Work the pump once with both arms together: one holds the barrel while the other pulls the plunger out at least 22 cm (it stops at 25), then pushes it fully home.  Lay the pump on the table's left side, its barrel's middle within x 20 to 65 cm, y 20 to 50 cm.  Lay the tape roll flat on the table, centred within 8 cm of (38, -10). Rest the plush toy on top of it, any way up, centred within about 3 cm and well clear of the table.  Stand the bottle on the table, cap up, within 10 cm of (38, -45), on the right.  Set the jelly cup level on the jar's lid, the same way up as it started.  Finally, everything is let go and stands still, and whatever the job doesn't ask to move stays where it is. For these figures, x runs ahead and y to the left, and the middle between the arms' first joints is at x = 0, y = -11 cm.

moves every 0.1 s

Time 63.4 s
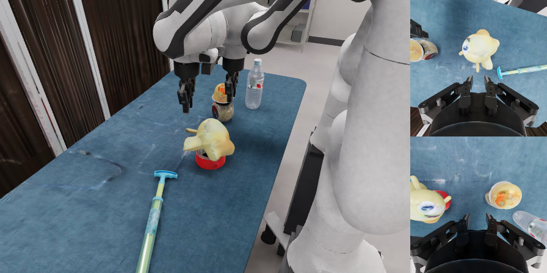C538 R525631472500600500530500595040e618501444 L487617435497600499479498402030e552504350

L500489501502501498500
L501503503502501496500
L501508504502501495500
L500507504502501496500
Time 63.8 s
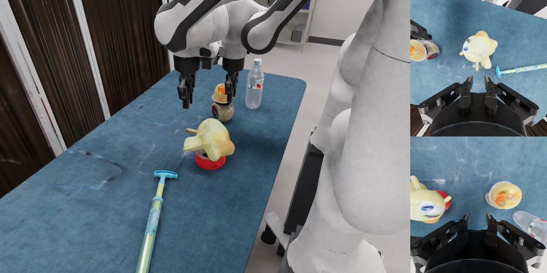C538 R525631472500600500530500595040e618501444 L487615434497600499479499402030e555503349

L500506504502501497500
L499503505
L499500505
L498498505
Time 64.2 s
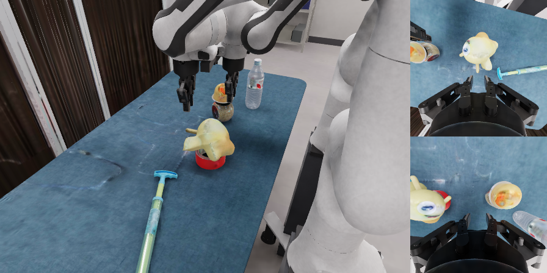C538 R525631472500600500530500595040e618501444 L487617434500600500478500402030e553504349

L498497504
L498497503
L499499502
hold
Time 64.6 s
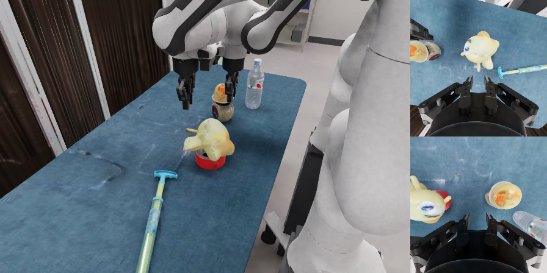C538 R525631472500600500530500595040e618501444 L487616435499600501478501402030e553504349

hold
hold
hold
hold
